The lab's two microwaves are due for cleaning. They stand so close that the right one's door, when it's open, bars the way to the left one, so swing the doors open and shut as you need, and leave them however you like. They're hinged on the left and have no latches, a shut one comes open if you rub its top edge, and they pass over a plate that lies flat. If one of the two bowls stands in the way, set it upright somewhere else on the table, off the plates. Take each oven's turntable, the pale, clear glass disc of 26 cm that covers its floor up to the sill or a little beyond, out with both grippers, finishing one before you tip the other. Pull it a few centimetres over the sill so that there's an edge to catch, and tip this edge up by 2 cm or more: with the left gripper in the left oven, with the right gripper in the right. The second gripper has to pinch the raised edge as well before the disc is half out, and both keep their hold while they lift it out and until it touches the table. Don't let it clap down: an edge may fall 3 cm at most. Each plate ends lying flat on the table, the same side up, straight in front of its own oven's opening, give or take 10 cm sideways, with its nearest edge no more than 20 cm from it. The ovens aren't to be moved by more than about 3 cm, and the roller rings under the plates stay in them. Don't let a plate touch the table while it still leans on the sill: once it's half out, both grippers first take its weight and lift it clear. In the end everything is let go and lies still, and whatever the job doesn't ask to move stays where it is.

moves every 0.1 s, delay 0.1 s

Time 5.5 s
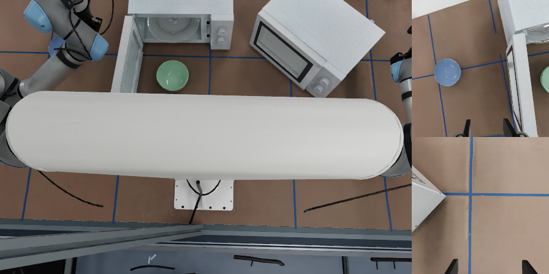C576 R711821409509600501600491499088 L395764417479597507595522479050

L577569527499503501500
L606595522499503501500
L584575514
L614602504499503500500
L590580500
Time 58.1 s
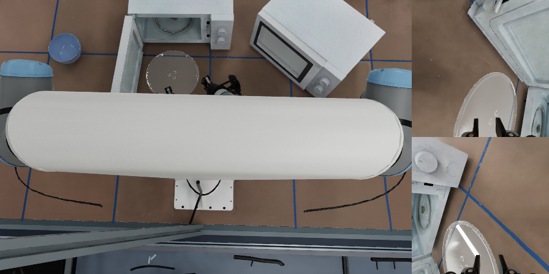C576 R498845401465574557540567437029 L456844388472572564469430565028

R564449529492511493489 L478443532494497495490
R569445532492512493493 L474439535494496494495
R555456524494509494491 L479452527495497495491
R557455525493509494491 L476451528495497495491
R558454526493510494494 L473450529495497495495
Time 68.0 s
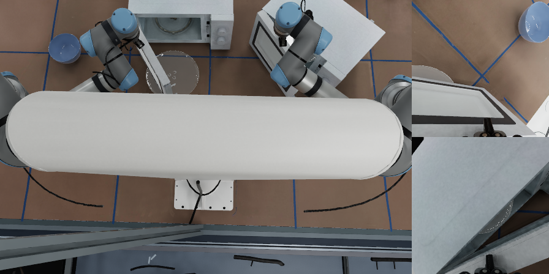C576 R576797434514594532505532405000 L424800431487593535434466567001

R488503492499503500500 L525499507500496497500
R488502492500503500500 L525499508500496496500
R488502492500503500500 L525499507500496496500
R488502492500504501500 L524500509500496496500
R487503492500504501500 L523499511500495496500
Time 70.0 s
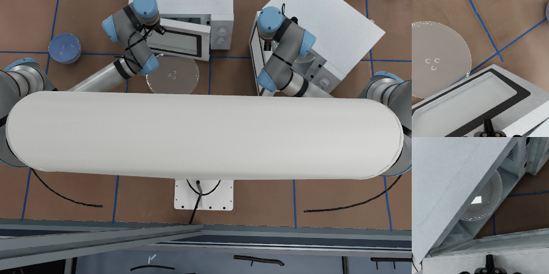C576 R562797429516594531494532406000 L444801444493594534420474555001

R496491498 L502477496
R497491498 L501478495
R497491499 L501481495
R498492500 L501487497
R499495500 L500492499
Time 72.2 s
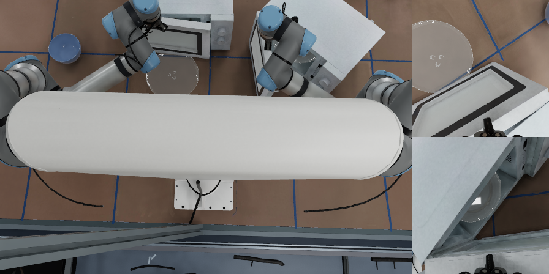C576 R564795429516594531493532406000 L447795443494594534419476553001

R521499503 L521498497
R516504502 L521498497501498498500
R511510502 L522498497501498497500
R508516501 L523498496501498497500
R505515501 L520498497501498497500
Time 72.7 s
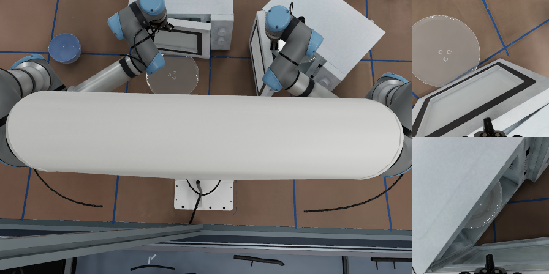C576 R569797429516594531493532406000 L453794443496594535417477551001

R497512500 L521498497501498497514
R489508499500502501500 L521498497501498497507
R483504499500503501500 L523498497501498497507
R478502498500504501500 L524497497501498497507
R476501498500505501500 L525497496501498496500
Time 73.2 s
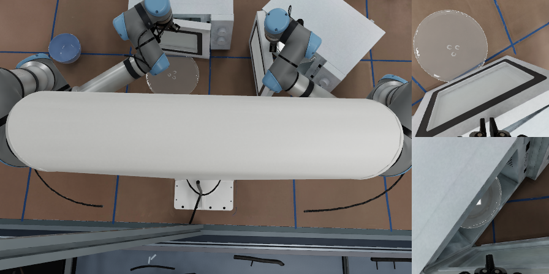C576 R568800429516594530491532406000 L459794442498593536416479549009

R474500498500505501500 L526497496501498496500
R474500498501505501500 L526497496501498496500
R478500498501504501500 L522497497501498497500
R478499500501504501500 L522497497501498496507
R478499502501505501500 L522497497501497496507
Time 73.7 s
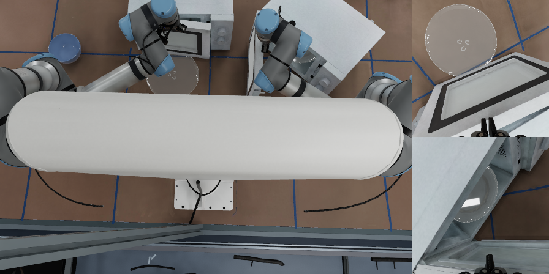C576 R561800429517594530487532406000 L466793441500593536414482547007

R477499503501505501500 L524497497501497495507
R475499504501506502500 L525497497501497495507
R475499504501506502500 L526497497501497495500
R478499504500505502500 L522497497501498496500
R479499505500505501500 L522497497501497495507
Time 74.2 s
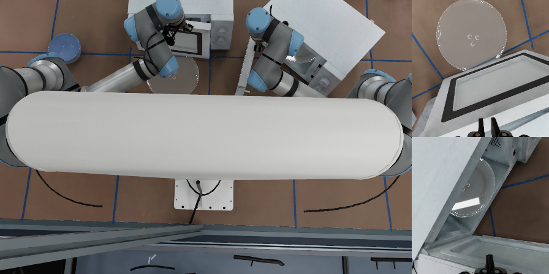C576 R554800430517594530481533408000 L473792440504593537411486544015

R479499506500506501500 L522496497501497495507
R478499508500506501500 L523496497501497494507
R477499509501507502500 L524496497501496493507
R477499509501507502500 L525496497501496493500
R477499510501507502500 L525495497501496492508
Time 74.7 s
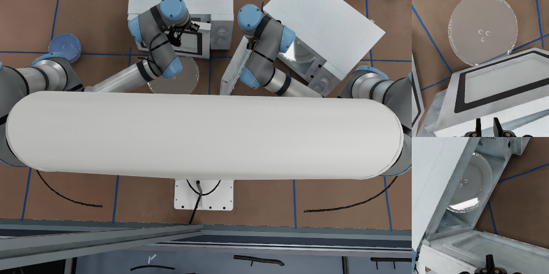C576 R549800432518594529475533409000 L479791439508592538409490541022

R477499511501507502500 L525495497501496492508
R477499512501507502500 L526495497501496491508
R477499513501507502500 L526494497501495491508
R478499513501507502500 L525495497501495491500
R485495507502507500500 L524494497501495490505
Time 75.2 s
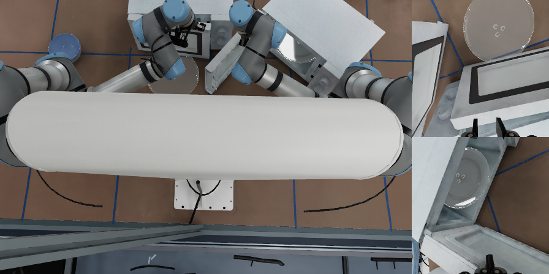C576 R543801435519594529468533411000 L486790439514591540407498537030

R493492501503507499500 L523494497501495489505
R499490497504506498500 L521494498501495489505
R504489494504506498500 L519494498501495489510
R505487492505506498500 L517495498501495490506
R506487492505505498500 L515497498501495491505
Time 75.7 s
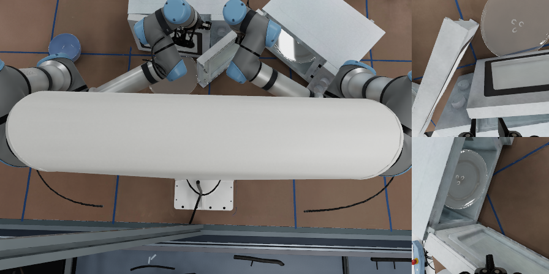C576 R541799436522593530463536415000 L493787438521588542406508532035

R505488492504505498500 L514497498501496492505
R506488492504505498518 L514495499501494488500
R506487491504505498518 L514493499501492483500
R507486491505506498537 L514492500501491479500
R507486490505506497537 L514490500501489476500
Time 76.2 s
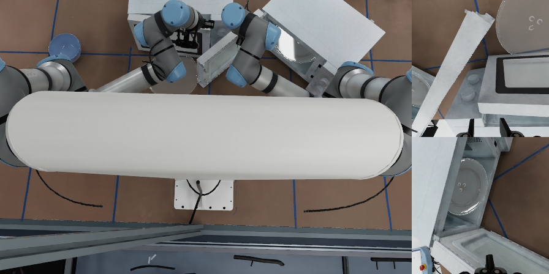C576 R543796434526591533459541419005 L497786438529585544405519526040

R508485490506506497540 L514488500502489475500
R508485490506506497537 L514488499502489474500
R506488492504505498528 L511490499502491480500
R503491494503503499519 L507493499501494486500
R501494497502502500510 L504496499500497492500
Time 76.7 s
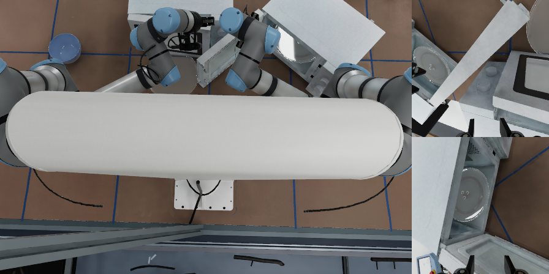C576 R546792431531588535455546423049 L501783438544576549410541517040

R499496498 L502498499500499496500
R499497499 L501499498
R499498499
R499498499
hold
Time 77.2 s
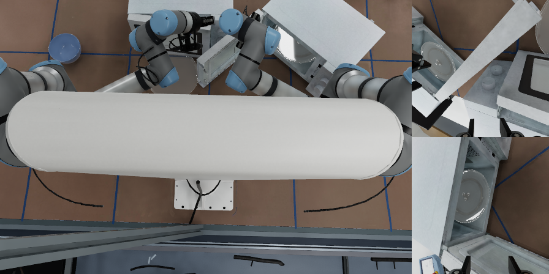C576 R546791430532588536455548425056 L502782438547573550412546515040

hold
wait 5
R503509502500502499500
R513532505502507497500
R529565509506514494500
R550601510511520491500
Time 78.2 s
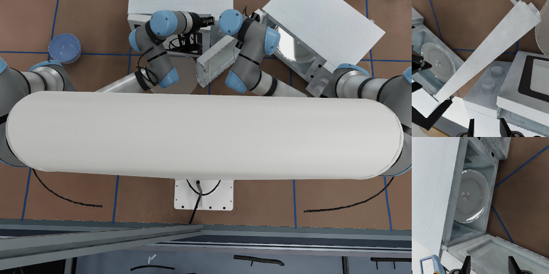C576 R546793430533587536453548426056 L502782438547573550412546515040

R545589508510518492500
R560608505514520490500
R573618500517520489500
R562596499514516491500
R571600495516516490500
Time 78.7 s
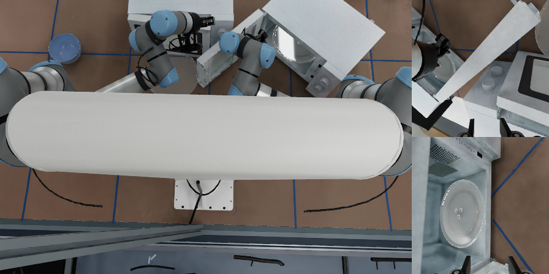C576 R561822432548579538445561443056 L502782438547573550412546515040

R570592492516513491500
R562577491514511492500
R546555492510507495500
R530534495506505497500
R518518497503502498500
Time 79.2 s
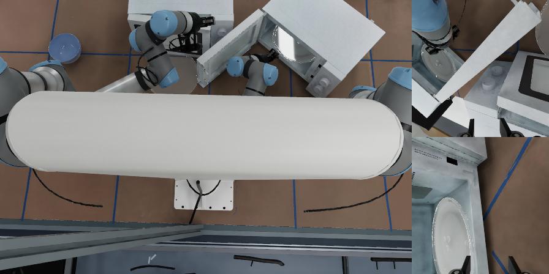C576 R580848430560568542445573460056 L502782438547573550412546515040

R510509498
R506505499
R504503499
R503502500
hold
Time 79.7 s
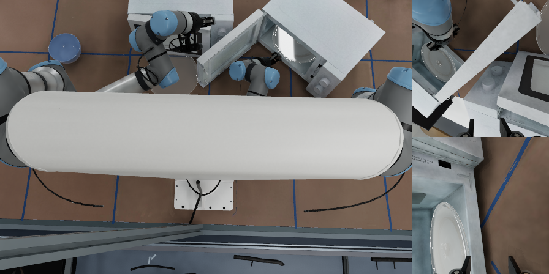C576 R583850429561567542445574461056 L502782438547573550412546515040

hold
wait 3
R502500504
R505500507
R508501510
R508501510
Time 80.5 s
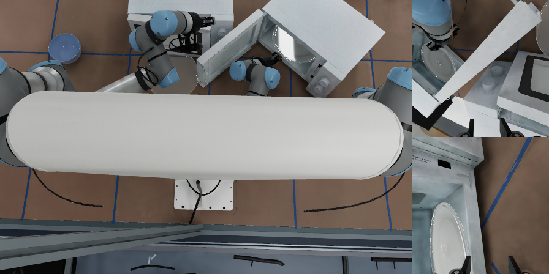C576 R583851430561567542445574461056 L502782438547573550412546515040

R509501510
R509501509
R509501509
R509501509
R508501509
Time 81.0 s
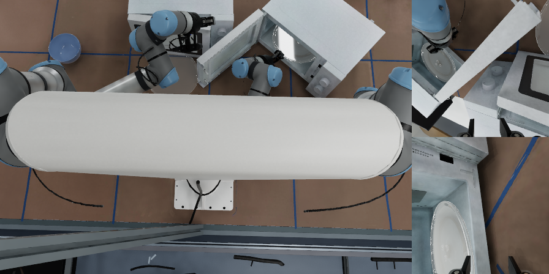C576 R586851433561567542445574461056 L502782438547573550412546515040

R507501507
R506501506
R506501506
R506500506
R505500506
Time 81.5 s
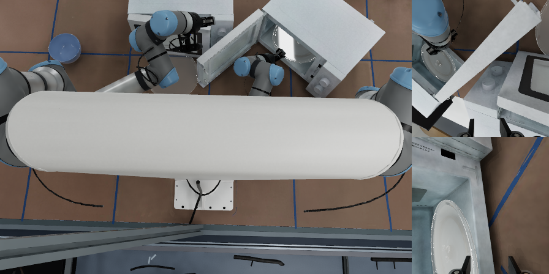C576 R588852435561567542445574461056 L502782438547573550412546515040

R505500505
R505500505
R504501504
R504500504
R504500504
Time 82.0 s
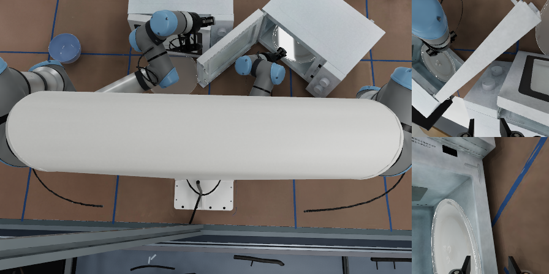C576 R589852436561567542445574461056 L502782438547573550412546515040

R504500504
R504500503
R503501502
R502502501
R501503501
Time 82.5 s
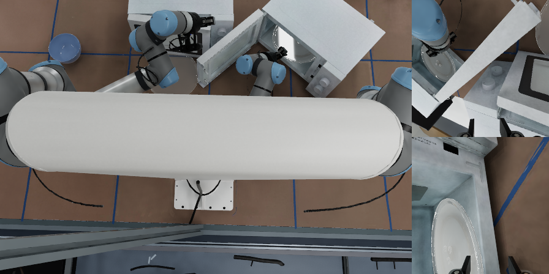C576 R590852437561567542445574461056 L502782438547573550412546515040

R500503500
R500504500
R499504499
R499503499
R498502499
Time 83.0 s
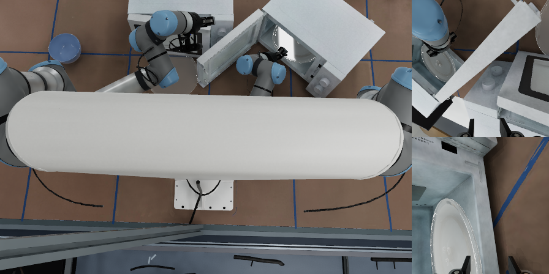C576 R590853437561567542445574461056 L502782438547573550412546515040

R498501499
R498501499
R499501499
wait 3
R497502498
R496502497
R493502493
R489502488
R486502484
R486502485
R486502484
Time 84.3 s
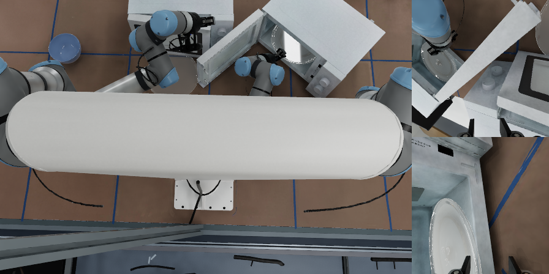C576 R588853435561567543446575462057 L502782438547573550412546515040

R486502484
R486502484
R486502484
R488502486
R489502487
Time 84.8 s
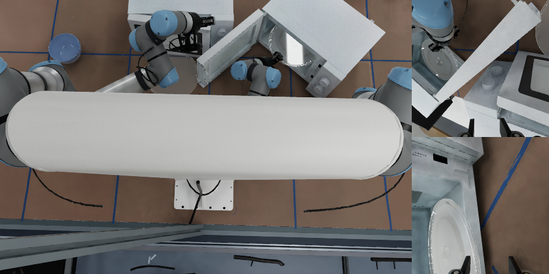C576 R584853431561567543446575462057 L502782438547573550412546515040

R490502488
R490502489
R490502489
R491501490
R492501491
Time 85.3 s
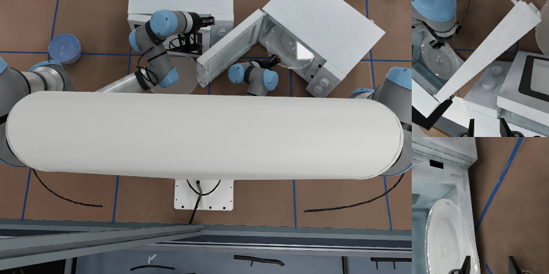C576 R582854428561567543445575462056 L502782438547573550412546515040

R493501492
R493500493
R494500494
R495493495
R496486497
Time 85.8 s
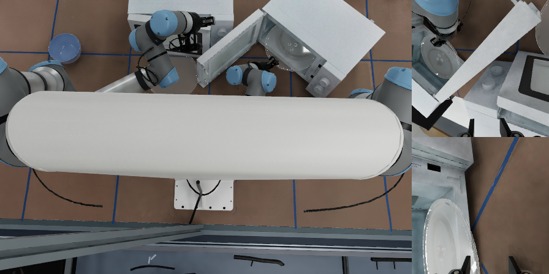C576 R580854426561567542445574461056 L502782438547573550412546515040

R497486498
R498489499
R499492500
R500495501
R500496501
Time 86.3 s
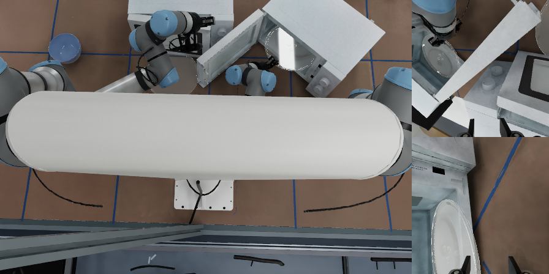C576 R579851425561567542445574461056 L502782438547573550412546515040

R500497501
R500498501
hold
hold
hold
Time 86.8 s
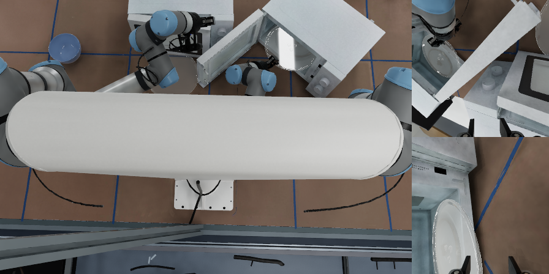C576 R579851425561567542445574461056 L502782438547573550412546515040

hold
R502499503502500497500 L506500500500499499500
R504498506504500495500 L512500499500498498500
R505497507505500493500 L515499499500498498500
R507498508507500492500 L521500497500497497500
R508497509507500491500 L523500496500497496500
R508497509507500491500 L522500496500497496500
R509497510507500490500 L524500496500497495500
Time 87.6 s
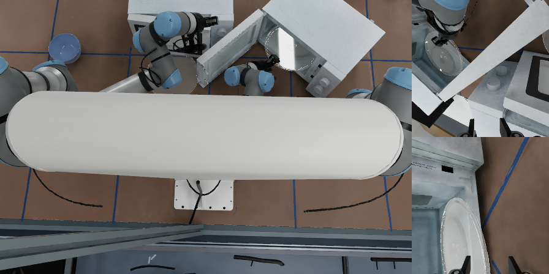C576 R581849428566559546451581466056 L506782437547572551413548513040

R509496510507500489500 L524500496500497495500
R508497509507500490500 L523500496500497496500
R508496508508500489481 L524501496500497495500
R507495507508500487481 L524501496500496495500
R506495505508500488481 L523501496500496495500
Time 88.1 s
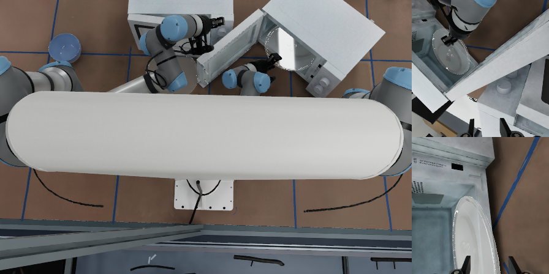C576 R584848431572549550460587472056 L512782437549570553415552510040

R505494503507500488490 L523501496500496495500
R504493502507500488483 L524501496500496494500
R503493501506500490492 L522501496500496495500
R502492501505499490486 L523502496500496494500
R501491500504499491486 L524502496500495494500
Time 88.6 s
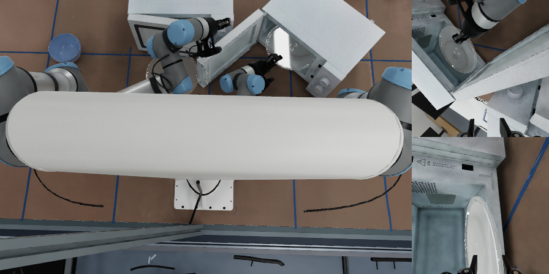C576 R586845432577535553472594479032 L518782436550567555418557506040

R500492500503499493492 L521502496500496495500
R500491500503499493488 L522502496501496494500
R499490499503500493492 L523502496501495493500
R499492499502500495494 L519502497501496495500
R499491499502500495487 L520502497501495494500
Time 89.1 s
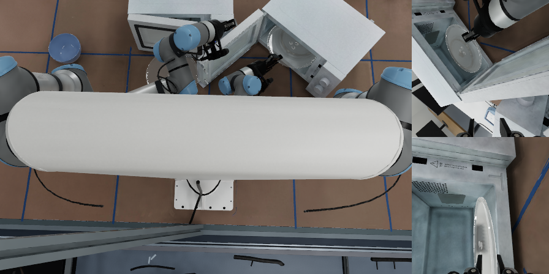C576 R586843432579528554479596481021 L524782435551564558421561503040

R499490499501499495491 L520502496501495494500
R499488499501499495488 L522502496501495493500
R499486499500499496488 L523503496501494492500
R499485499500499497489 L523503496501494492500
R499483498500499498491 L522504496501493492500
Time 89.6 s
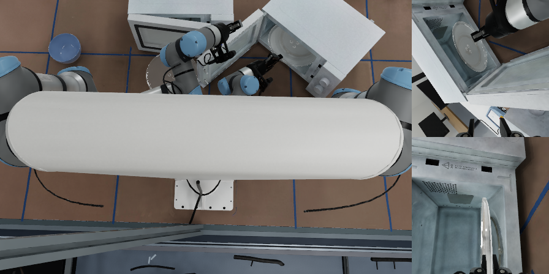C576 R586839432580523555484597482011 L529783434552559561425566499040

R500483497500497499490 L521504496501493492500
R502483495501494501490 L521504496501493492500
R505486492501490504490 L520504496501493491500
R507488488502486506490 L520504496501494491500
R508489486502484508490 L519504496501494491500
